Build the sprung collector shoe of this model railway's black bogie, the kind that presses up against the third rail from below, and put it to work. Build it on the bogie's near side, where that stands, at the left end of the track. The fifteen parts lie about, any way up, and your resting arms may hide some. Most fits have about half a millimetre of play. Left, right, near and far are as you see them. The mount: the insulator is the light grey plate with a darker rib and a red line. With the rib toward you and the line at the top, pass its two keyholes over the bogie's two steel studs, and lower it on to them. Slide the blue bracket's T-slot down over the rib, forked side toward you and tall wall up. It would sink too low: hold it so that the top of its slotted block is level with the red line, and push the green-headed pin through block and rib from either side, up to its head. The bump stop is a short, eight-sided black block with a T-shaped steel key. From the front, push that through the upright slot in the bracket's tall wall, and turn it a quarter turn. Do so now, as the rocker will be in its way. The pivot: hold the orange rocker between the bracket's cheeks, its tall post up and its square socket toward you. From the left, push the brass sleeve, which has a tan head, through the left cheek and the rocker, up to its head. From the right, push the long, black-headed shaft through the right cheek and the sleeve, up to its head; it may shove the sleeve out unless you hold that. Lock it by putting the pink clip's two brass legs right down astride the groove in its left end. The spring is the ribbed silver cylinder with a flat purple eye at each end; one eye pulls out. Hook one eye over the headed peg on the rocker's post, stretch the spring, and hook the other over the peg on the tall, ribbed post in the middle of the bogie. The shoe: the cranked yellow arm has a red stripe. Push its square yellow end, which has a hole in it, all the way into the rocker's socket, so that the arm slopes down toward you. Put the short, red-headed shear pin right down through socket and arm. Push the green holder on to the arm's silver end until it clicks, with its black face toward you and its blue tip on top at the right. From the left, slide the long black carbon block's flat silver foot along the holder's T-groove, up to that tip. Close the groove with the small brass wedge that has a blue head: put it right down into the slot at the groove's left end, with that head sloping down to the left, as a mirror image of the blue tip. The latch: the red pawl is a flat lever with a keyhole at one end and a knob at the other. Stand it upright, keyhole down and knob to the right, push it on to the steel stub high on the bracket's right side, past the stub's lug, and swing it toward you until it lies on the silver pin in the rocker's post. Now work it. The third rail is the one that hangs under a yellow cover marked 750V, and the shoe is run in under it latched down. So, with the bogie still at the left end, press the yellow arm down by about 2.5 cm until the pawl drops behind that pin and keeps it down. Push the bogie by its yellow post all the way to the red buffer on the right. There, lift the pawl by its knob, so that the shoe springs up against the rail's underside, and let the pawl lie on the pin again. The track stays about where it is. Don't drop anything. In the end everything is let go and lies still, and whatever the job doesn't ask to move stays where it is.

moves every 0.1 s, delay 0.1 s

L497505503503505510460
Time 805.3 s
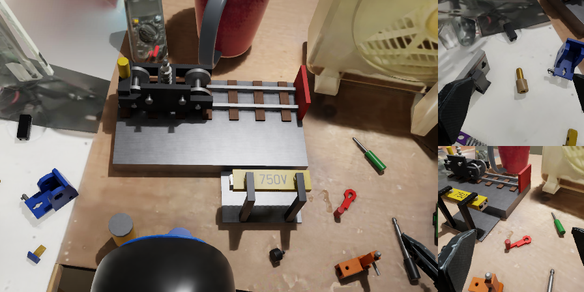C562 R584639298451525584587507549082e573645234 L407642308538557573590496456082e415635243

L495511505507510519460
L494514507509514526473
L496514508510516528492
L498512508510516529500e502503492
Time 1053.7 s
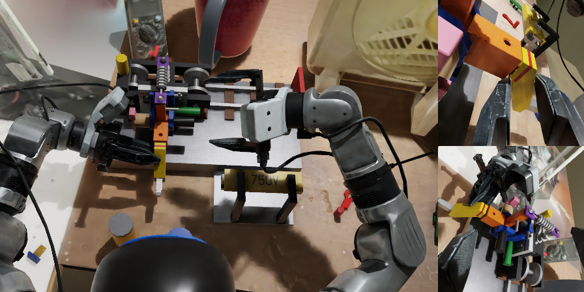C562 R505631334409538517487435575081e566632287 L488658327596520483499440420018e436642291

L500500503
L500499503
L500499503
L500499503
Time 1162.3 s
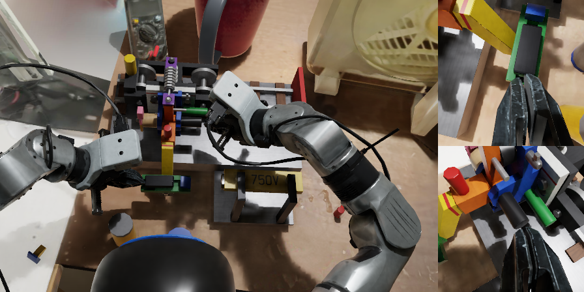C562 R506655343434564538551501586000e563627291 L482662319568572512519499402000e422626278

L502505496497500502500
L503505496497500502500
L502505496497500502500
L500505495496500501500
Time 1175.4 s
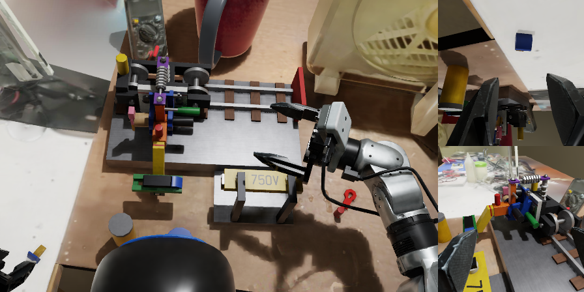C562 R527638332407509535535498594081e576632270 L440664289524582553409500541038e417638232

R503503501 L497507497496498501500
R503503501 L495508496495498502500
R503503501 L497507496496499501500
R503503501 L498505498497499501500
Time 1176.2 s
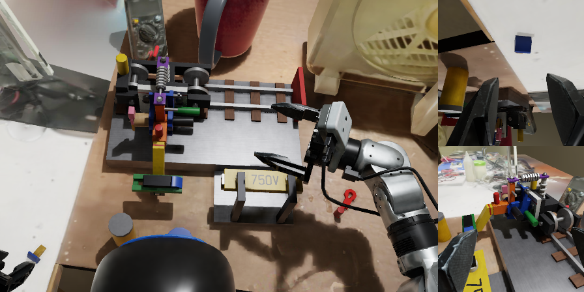C562 R527639332407510535535499594081e576632270 L440664289524582552409500541038e417638232

L496508496495498502500
L497507496496498501500
L498505498497499501500
L497506498497499501500
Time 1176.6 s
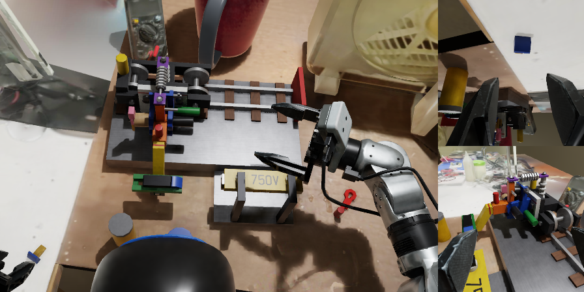C562 R527639333407511535535499593081e576632270 L440665288523582552409500541038e417638232

L497506498497499501500
L497506497497499501500
L496507496496498501500
L496507496496498501500
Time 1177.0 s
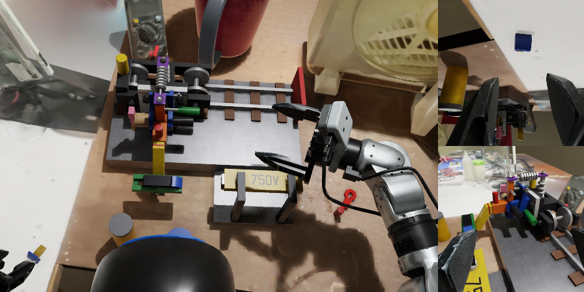C562 R528639333407511536536500593081e576632270 L440664289524581553409500541038e417638232

L496507496496498501500
L497507497496498501500
L497507497495500502500
L498506499494501502500
L497507500493504503500
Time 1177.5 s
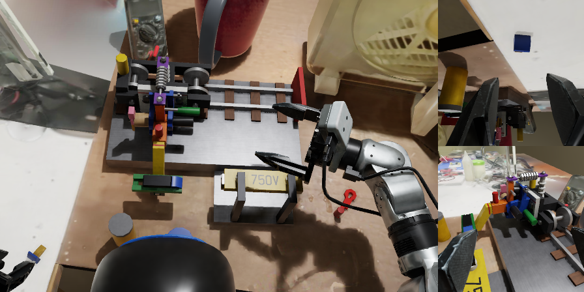C562 R528639333407511536536500593081e576632270 L440664289524582552409500542038e417637232

L495509500491506504500
L494507497492507505500e498484502
L492506492491506506500e500481497
L494502496496503505500
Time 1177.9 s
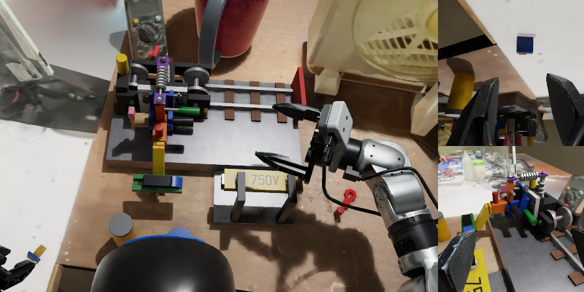C562 R528639333407511536536500593081e576632270 L440665288526586543413502549038e416634235

L496499503500502503500
L497502501
L497504501
L497504500
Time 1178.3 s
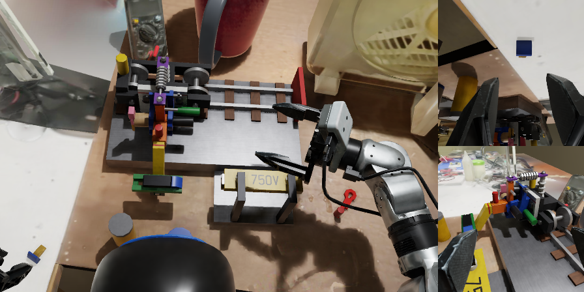C562 R528639333407511536536500593081e576632270 L439664288526587542415501552038e416632234

L497504500
L497505499
L497505500
L497505500
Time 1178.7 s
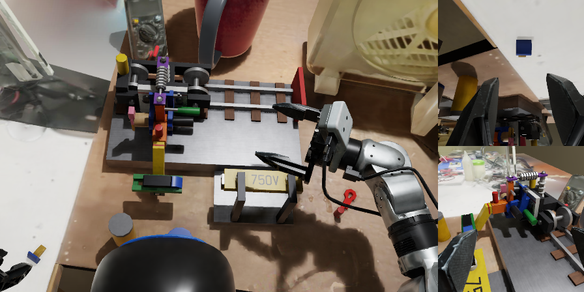C562 R528639333407511536536500593081e576632270 L439664288526587542415500552038e416632234

L497505500
L498505499
L498505499
L498505499
L498505499
L498505499
L498512501
L498520502498499502500
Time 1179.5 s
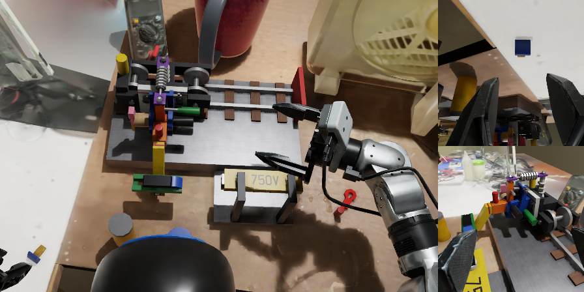C562 R528639333407511536536500593081e576632270 L439664288525587542414500552038e416632234

L498526503497499502500
L498527503497499502500e502490495
L499525504497500502500e501487497
L501522506
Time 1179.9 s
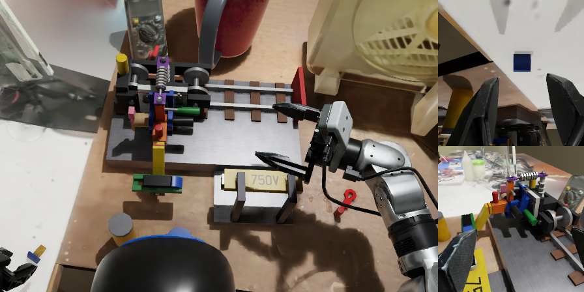C562 R528639333407511536536500593081e576632270 L439671289524588540414501551038e417632233

L502516509
L501516505
L500513502
L500511501
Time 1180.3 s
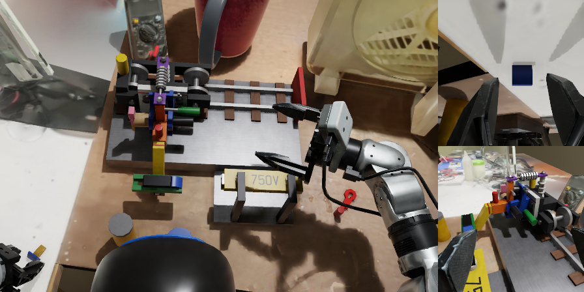C562 R528639333407511536536500593081e576632270 L440675291524588541415499552038e416630234

L499509500
L499508499
L499507498499499500462
L498506499499499501462
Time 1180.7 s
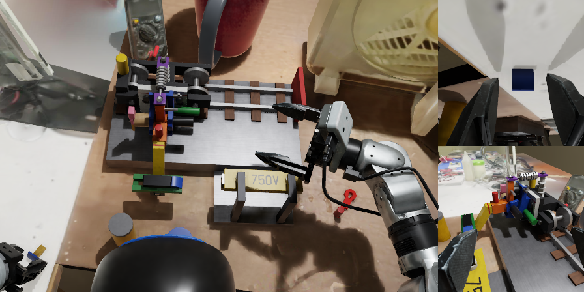C562 R528639333407511536536500593081e576632270 L441677292525588540415500552031e416630235

L498506499499499501476e501494499
L498506498498499501483
L498505498498499501483
L497505497498499501483
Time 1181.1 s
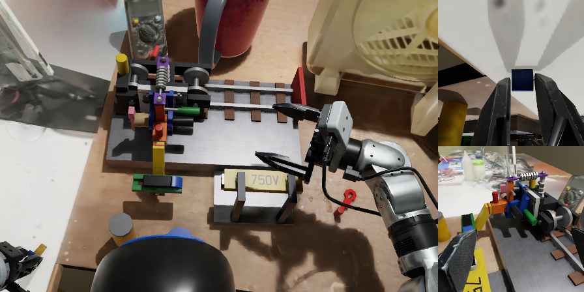C562 R528639333407511536536500593081e576632270 L441677292525588541415499552017e416629235

L497505497
L497506497
L497506497
L498506497
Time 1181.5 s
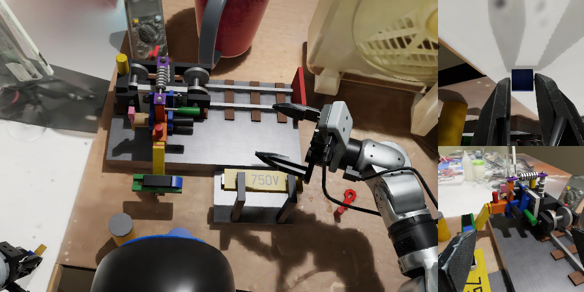C562 R528639333407511536536500593081e576632270 L441677292525588541415500552017e416629235

L497506497
L498506497
L498506497
L498506497
L498506497
L498505497
L498505497
L498505497
L498505497
L498497497
L498489497
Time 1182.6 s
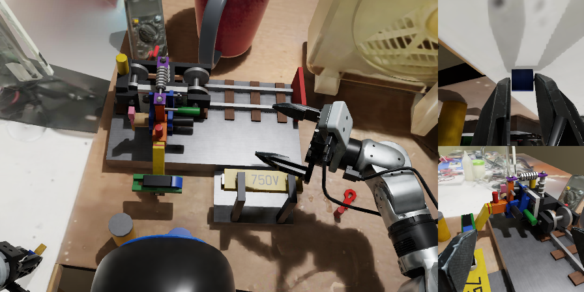C562 R528639333407511536536500593081e576632270 L441677292524588541415499552017e416629234

L498485507507492496490
L497486518516485491490
L497488525520481486490
L499488525520481484490
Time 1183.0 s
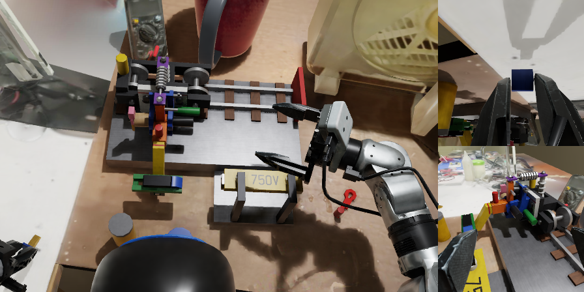C562 R528639333407511536536500593081e576632270 L440671296524581554409500542017e417631231

L500488524518481482490
L501487523517481480490
L502488523514482477490
L503488522512483475490
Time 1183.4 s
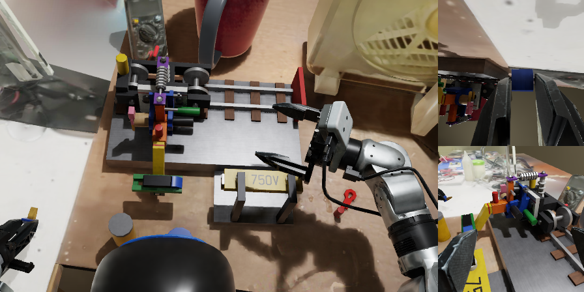C562 R528639333407511536536500593081e576632270 L440666305525560576403513522017e420639227

L506490522509484472490
L508491522507485470490
L510494522502487468490
L512496521499489467490e497508515
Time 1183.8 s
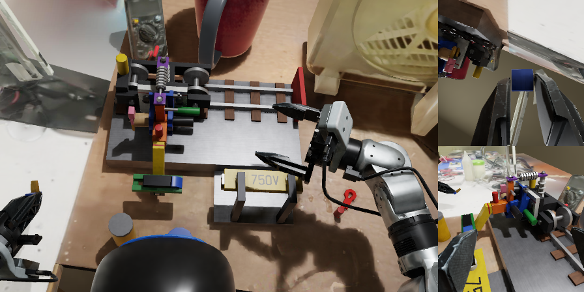C562 R528639333407511536536500593081e576632270 L441660314526539588410542508017e421647229

L514500521494491467490
L515503521491493467490
L516507519485494469490
L517512517480495470490
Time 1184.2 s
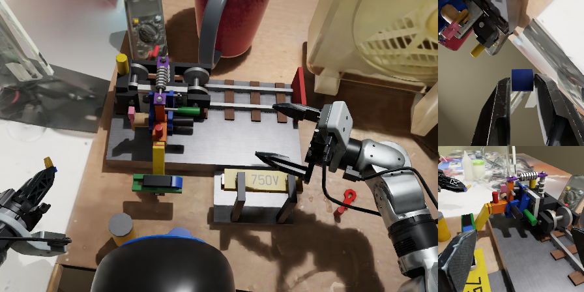C562 R528639333407511536536500593081e576632270 L446657322532531590432573499017e419649237

L518514513475497473490
L517517511472498475490
L516516505469499479490
L516515501467499481490
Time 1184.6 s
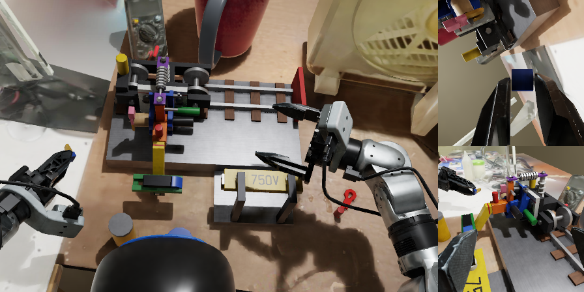C562 R528639333407511536536500593081e576632270 L453658328541541581457587478017e417648248

L516511495465500483490
L515507492465500484490
L515502487465501484490
L516499485466502483490
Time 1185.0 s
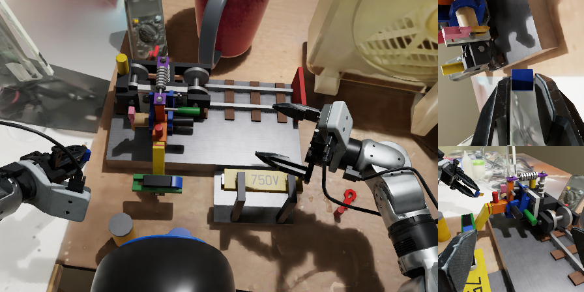C562 R528639333407511536536500593081e576632270 L459658329552557563473581448017e416644258

L517495483467503482490
L518493483468503481490
L519493484468503481490
L520493486469502481490
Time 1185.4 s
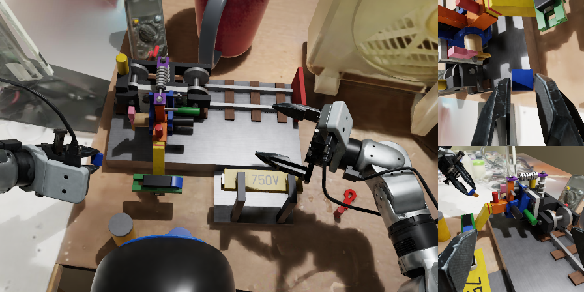C562 R528639333407511536536500593081e576632270 L465653325568562540487563424017e417642265

L520495488468502481490
L521496489468502482490
L521498490468501484490
L520500491468501486490
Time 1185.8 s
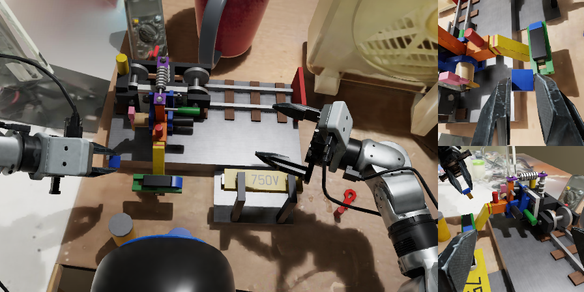C562 R528639333407511536536500593081e576632270 L473650322582554517496536407017e420643272

L518502491470501489490e506495514
L516502492473502492490e506493513
L509503494482502496490
L504503496490501498490
